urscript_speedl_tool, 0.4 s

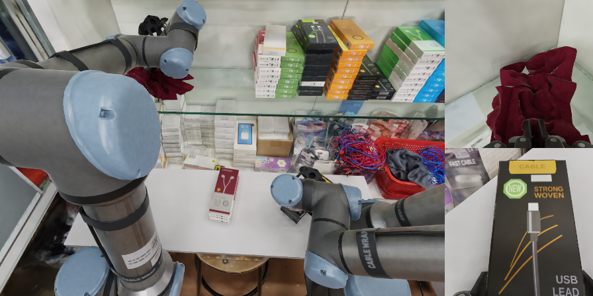R 263 750 403, 39 85 35, 66 0 -75, 88. L -263 454 763, -60 73 34, 57 8 82, 10. Camera 773, -1 75 66, 100 2 0

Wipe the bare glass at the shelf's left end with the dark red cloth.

speedl(in_tool([0.000, 0.000, 0.000, 0.00, 0.00, 0.00]), a=5) # right
rq_move(0) # right
speedl(in_tool([0.004, 0.001, 0.007, 0.01, 0.06, 0.56]), a=5) # left
rq_move(254) # left
